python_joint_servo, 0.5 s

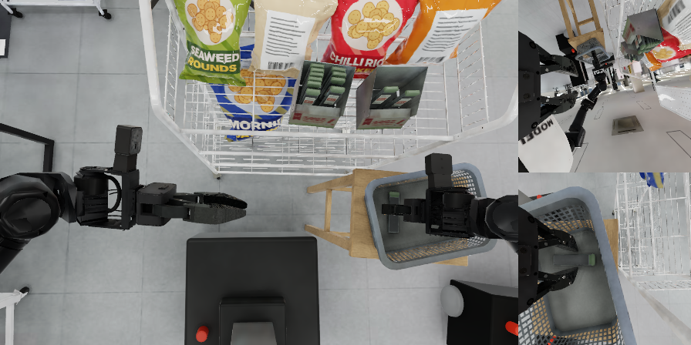R joints -13 -60 40 -87 -103 54 -37, 275 -394 -112, 0 0 -100, -10 -99 0, 42. L joints -23 53 -44 -99 97 51 -44, 293 22 194, -9 -100 1, -28 4 96, 43. Camera 300 6 697, 11 -3 -99, -2 -100 3
right.servo_j([-0.225, -1.055, 0.698, -1.519, -1.789, 0.941, -0.646])
right.gripper.move(0.042)
left.servo_j([-0.401, 0.931, -0.770, -1.735, 1.698, 0.891, -0.763])
left.gripper.move(0.043)

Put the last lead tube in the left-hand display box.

right.servo_j([-0.224, -1.064, 0.697, -1.532, -1.792, 0.943, -0.645])
right.gripper.move(0.019)
